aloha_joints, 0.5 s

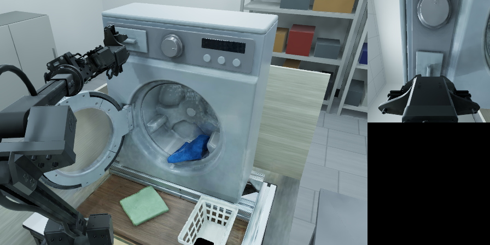R joints 32 -29 40 64 -25 23, 301 113 425, 99 15 0, 1 -8 -100, 28. Camera -198 -285 613, 76 38 -53, 45 -89 0
[0.564, -0.512, 0.693, 1.119, -0.442, 0.409, 0.50]

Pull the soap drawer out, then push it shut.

[0.567, -0.423, 0.629, 1.076, -0.458, 0.521, 0.50]
